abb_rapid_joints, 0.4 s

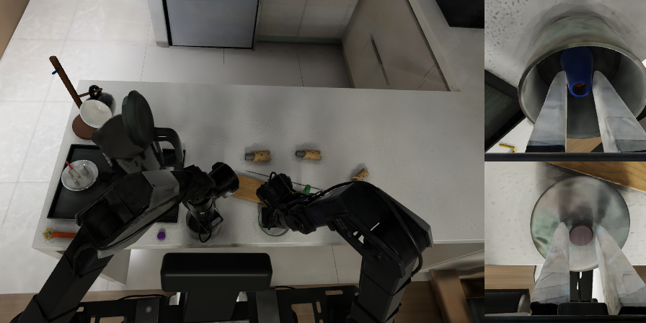R joints 36 113 -41 2 -11 33, 272 -176 51, 31 2 -95, 2 -100 -1, 22. L joints -51 136 -90 39 1 -1, 267 25 48, 4 -4 -100, -75 -66 0, 21. Camera -5 -3 871, 48 -9 -87, -2 -100 9
T_ROB_R: MoveAbsJ [36.2,113.4,-40.9,1.7,-10.6,33.2], vmax, fine, tool0;
T_ROB_R: g_MoveTo 21.6;
T_ROB_L: MoveAbsJ [-51.0,136.4,-89.9,39.2,0.6,-0.8], vmax, fine, tool0;
T_ROB_L: g_MoveTo 21.3;

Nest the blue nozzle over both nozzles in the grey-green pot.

T_ROB_R: g_MoveTo 9.3;
T_ROB_L: MoveAbsJ [-50.8,135.9,-89.8,39.3,0.4,-0.6], vmax, fine, tool0;
T_ROB_L: g_MoveTo 33.5;
